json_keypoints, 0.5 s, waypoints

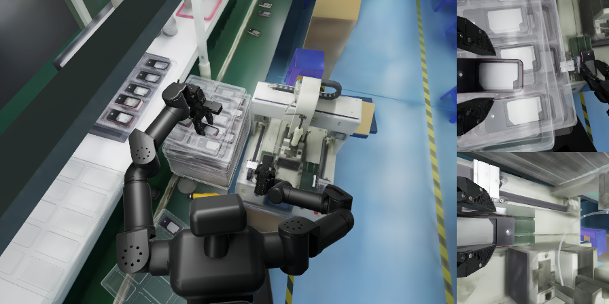R 491 -262 99, 68 -24 -70, -32 -95 1, 53. L 595 48 345, -9 -19 -98, -88 48 -1, 67. Camera -118 -38 1350, 50 -1 -87, -5 -100 -1
{"right": {"points": [409.5, -233.4, 183.1, 502.3, -227.5, 99.0, 478.8, -296.2, 99.6]}, "left": {"points": [606.3, 70.3, 461.9, 557.1, 68.7, 344.0, 633.7, 26.7, 345.0]}}

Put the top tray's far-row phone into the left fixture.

{"right": {"points": [408.0, -232.1, 181.2, 503.0, -218.8, 96.9, 475.1, -301.3, 97.5]}, "left": {"points": [606.6, 70.4, 461.7, 569.3, 61.8, 344.1, 622.4, 32.9, 344.9]}}
